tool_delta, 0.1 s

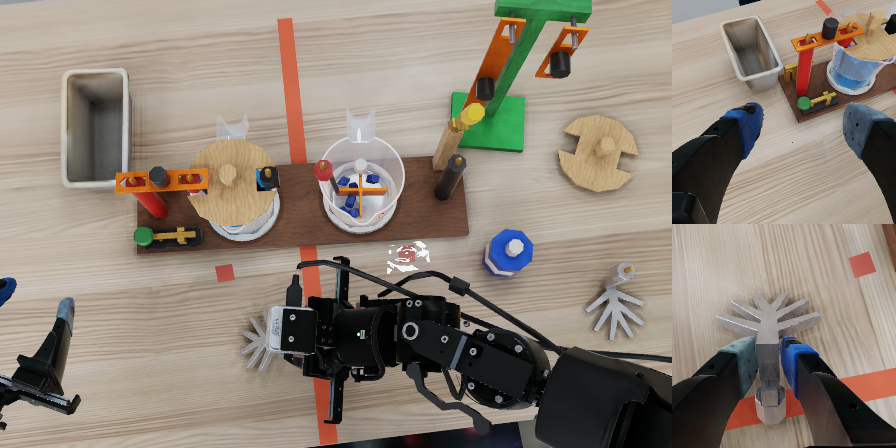R -53 772 65, -73 69 4, 6 0 100, 12. L -270 627 89, 29 40 87, 95 0 -32, 49. Camera 817, 0 97 25, 100 0 0

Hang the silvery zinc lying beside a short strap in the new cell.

R510499489500500500488 L500500500500500500501
